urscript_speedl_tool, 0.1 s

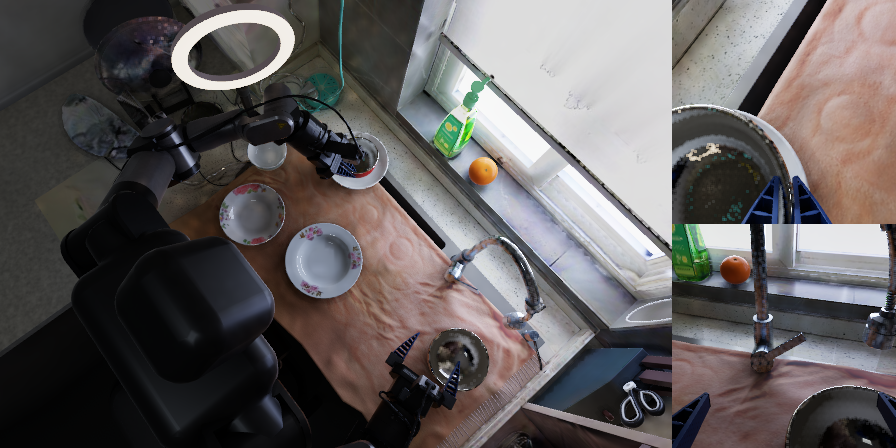R 225 976 1, 57 25 78, 81 -3 -59, 101. L 45 1027 455, 64 74 -19, -36 7 -93, 8. Camera 1129, 0 96 29, 100 0 0

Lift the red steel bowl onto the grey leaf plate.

speedl(in_tool([0.000, 0.000, 0.000, 0.00, 0.00, 0.00]), a=5) # right
rq_move(0) # right
speedl(in_tool([-0.029, -0.013, 0.019, 0.00, 0.00, 0.00]), a=5) # left
rq_move(255) # left
